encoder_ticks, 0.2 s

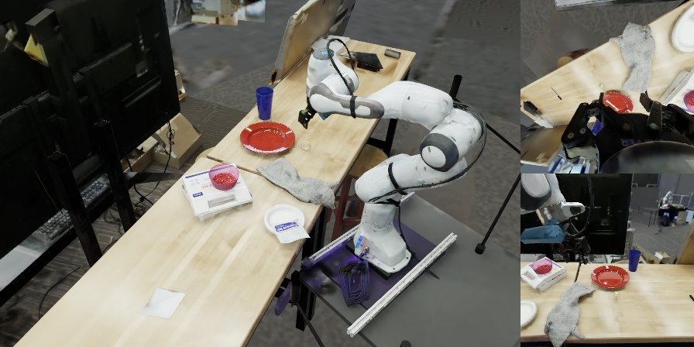R joints -2 -48 8 -147 -7 112 7, 357 2 285, 22 -19 -96, 5 98 -19, 81. Camera -609 1066 1231, 59 -49 -65, -64 -77 0
2030,1500,2135,370,1971,3319,2132,81

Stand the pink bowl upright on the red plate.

2049,1587,2160,414,2019,3342,2170,71
